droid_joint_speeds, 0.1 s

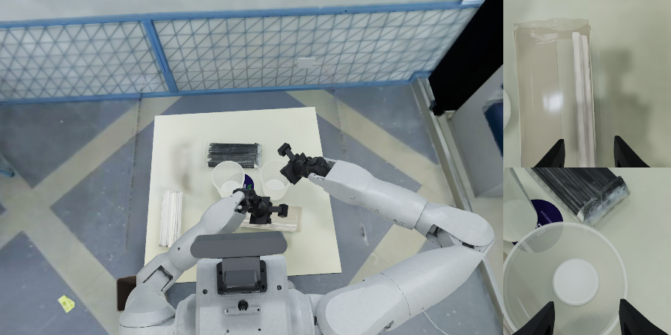R joints -73 -68 93 120 -86 -41 -13, 530 -167 240, 41 40 -82, 69 -72 0, 45. L joints 18 18 -46 -117 -52 48 99, 359 -93 166, -9 -41 -91, -98 20 1, 34. Camera 29 -25 1386, 41 -1 -91, -5 -100 -1

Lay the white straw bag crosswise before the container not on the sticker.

done
